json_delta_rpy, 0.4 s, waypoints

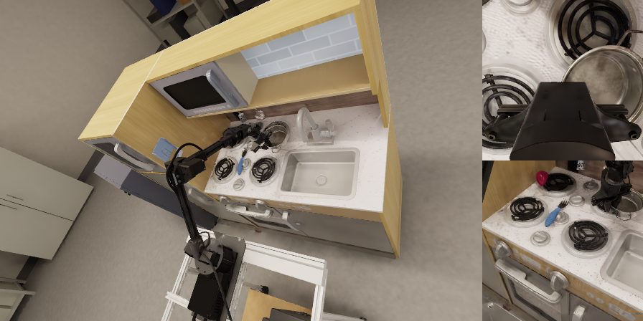R 433 -32 132, 27 7 -96, 73 -66 16, 8. Camera -13 -501 791, 40 60 -69, 28 -80 -53

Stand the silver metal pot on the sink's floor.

{"arm": {"position": {"x": -45.2, "y": -53.7, "z": -8.7}, "rotation": {"roll": 0.3, "pitch": -0.4, "yaw": -25.5}, "grip": 0.00}}
